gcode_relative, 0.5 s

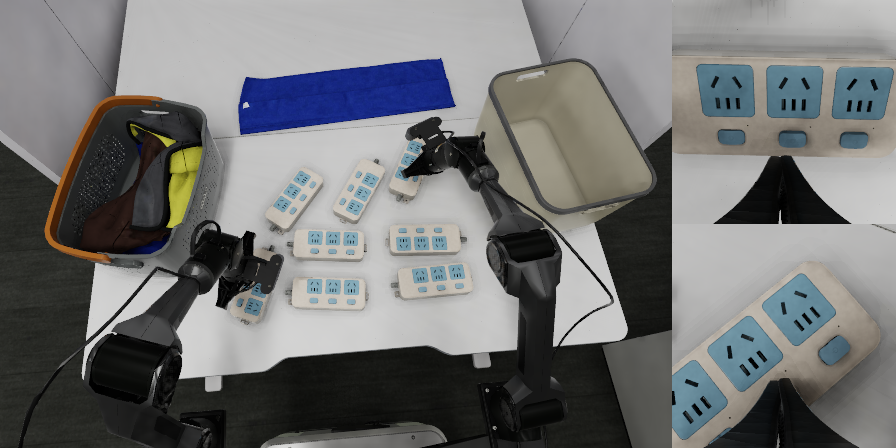R 565 -223 42, 40 17 -90, 37 -93 -1, 0. L 308 215 70, 5 4 -100, -92 39 -3, 0. Camera 39 21 1004, 37 -2 -93, -9 -100 -2

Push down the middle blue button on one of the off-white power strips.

T1 G91 G1 X0.8 Y0.0 Z0.6
T2 G91 G1 X-3.0 Y0.9 Z-11.9 A0.7 B2.0 C0.1 S0.0
